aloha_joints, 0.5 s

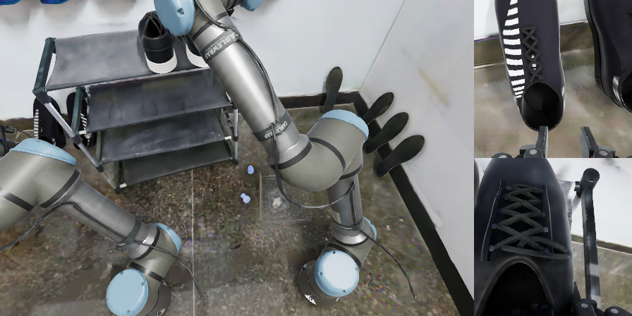R joints -45 -117 -18 -114 72 28, 617 10 623, 48 0 -88, 22 -97 12, 15. L joints -28 -124 -85 -41 53 65, 611 822 171, 68 -6 -73, -15 -99 -6, 33. Camera -111 -9 1007, 57 -4 -82, -8 -100 -1
[-0.489, -2.157, -1.490, -0.719, 0.919, 1.134, 0.38, -0.778, -2.045, -0.318, -1.992, 1.250, 0.481, 0.17]

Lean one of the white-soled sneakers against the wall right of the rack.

[-0.489, -2.157, -1.490, -0.719, 0.919, 1.134, 0.37, -0.743, -1.945, -0.368, -1.945, 1.199, 0.498, 0.00]
